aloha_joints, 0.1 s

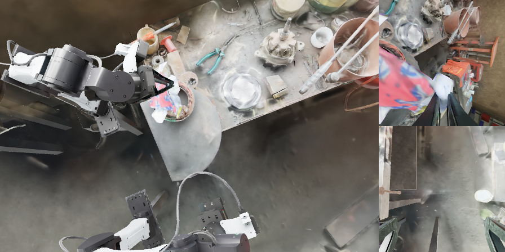R joints -13 76 98 -83 -6 -11, 274 -277 310, 50 -1 -87, -1 -100 1, 98. L joints -41 76 115 -80 -25 -105, 260 101 423, 79 -12 -60, 58 -18 80, 11. Camera 237 -91 1084, 5 12 -99, 92 -39 0
[-0.711, 1.332, 2.004, -1.394, -0.439, -1.840, 0.12, -0.227, 1.327, 1.719, -1.452, -0.099, -0.200, 1.00]

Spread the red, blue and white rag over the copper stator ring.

[-0.712, 1.333, 2.002, -1.396, -0.441, -1.841, 0.00, -0.227, 1.327, 1.719, -1.452, -0.099, -0.200, 1.00]
